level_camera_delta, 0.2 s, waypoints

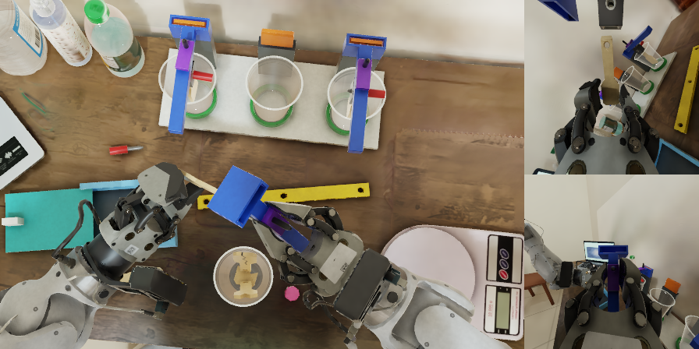R 4 717 74, -79 -35 51, 54 0 84, 19. L -97 817 123, 72 -17 67, 46 84 -29, 30. Camera 1007, 0 99 16, 100 0 0

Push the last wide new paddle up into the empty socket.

R500500500500500500481 L502500499504499502490
